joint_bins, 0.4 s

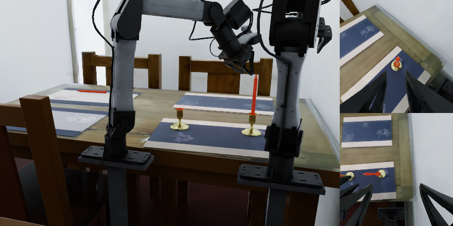R joints -14 77 99 -83 -7 -11, 278 -276 310, 50 0 -87, 0 -100 -1, 98. L joints -53 94 89 -44 -7 -10, 283 -117 232, 49 -45 -75, -66 -75 2, 39. Camera -792 -149 409, 92 25 -30, 26 -96 1

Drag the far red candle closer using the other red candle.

128 128 128 128 128 128 255 128 128 128 128 128 128 98
